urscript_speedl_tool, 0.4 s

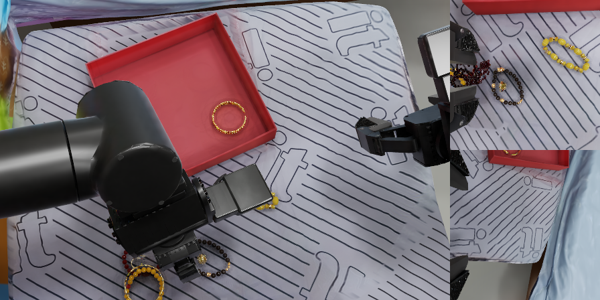R 240 695 297, -11 82 57, 94 -9 32, 82. L -68 795 117, 0 100 0, 42 0 -91, 29. Camera 869, 0 95 32, 100 0 0

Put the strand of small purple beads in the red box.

speedl(in_tool([0.000, 0.000, 0.000, 0.00, 0.00, 0.00]), a=5) # right
rq_move(0) # right
speedl(in_tool([0.020, -0.100, -0.025, 0.03, 0.01, 0.01]), a=5) # left
rq_move(187) # left
